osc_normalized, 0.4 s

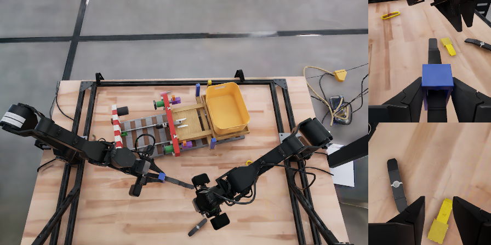R -211 -55 75, -20 46 -86, 92 40 0, 26. L -108 88 109, -22 -84 -50, -97 25 -1, 25. Camera -315 -10 1017, 43 1 -90, -1 -100 -1

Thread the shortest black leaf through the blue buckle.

[-0.100, -0.096, -0.070, -0.007, -0.001, 0.189, 0.34, 0.000, 0.000, 0.000, 0.000, 0.000, 0.000, 1.00]
